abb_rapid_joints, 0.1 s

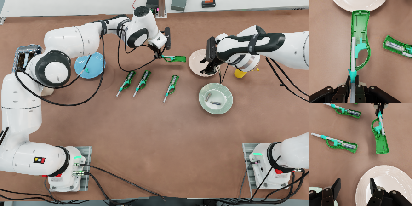R joints 2 14 28 -135 46 158 -97, 482 -214 132, 8 47 -88, 99 -13 2, 61. L joints -7 60 -44 -76 32 129 39, 589 19 88, -1 -24 -97, -100 2 0, 11. Camera -40 44 1050, 33 1 -95, -2 -100 -2
T_ROB_R: MoveAbsJ [1.9,13.7,27.6,-134.6,46.0,158.4,-97.0], vmax, fine, tool0;
T_ROB_R: g_MoveTo 61.4;
T_ROB_L: MoveAbsJ [-7.0,59.7,-43.5,-75.7,32.4,129.0,39.0], vmax, fine, tool0;
T_ROB_L: g_MoveTo 11.5;

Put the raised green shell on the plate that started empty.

T_ROB_R: MoveAbsJ [4.2,20.6,25.0,-124.7,39.3,155.0,-91.8], vmax, fine, tool0;
T_ROB_R: g_MoveTo 62.3;
T_ROB_L: g_MoveTo 0.1;
